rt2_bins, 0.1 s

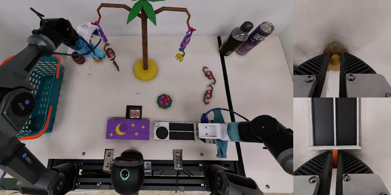R 157 -241 19, 1 32 -95, 100 -3 0, 7. L 503 218 28, 25 -10 -96, -38 -92 0, 14. Camera 140 -27 583, 28 1 -96, 1 -100 -1

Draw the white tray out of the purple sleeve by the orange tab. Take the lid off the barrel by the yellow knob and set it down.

0 127 127 127 129 128 124 246 128 128 128 127 128 128 169
